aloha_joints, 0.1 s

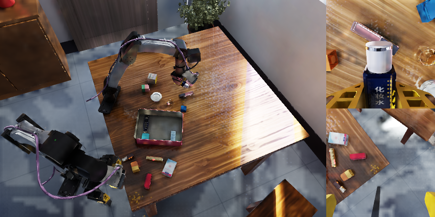R joints -14 77 98 -84 -6 -11, 273 -277 311, 46 0 -89, -1 -100 -1, 93. L joints 24 121 104 -70 6 48, 391 382 101, 9 -7 -99, -41 -91 3, 26. Camera 495 -430 1084, -14 53 -84, 97 24 -1
[0.415, 2.106, 1.815, -1.223, 0.102, 0.833, 0.28, -0.238, 1.350, 1.707, -1.465, -0.111, -0.196, 1.00]

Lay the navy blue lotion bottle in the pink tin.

[0.230, 2.030, 1.725, -1.211, 0.140, 1.059, 0.22, -0.238, 1.350, 1.707, -1.465, -0.111, -0.196, 1.00]
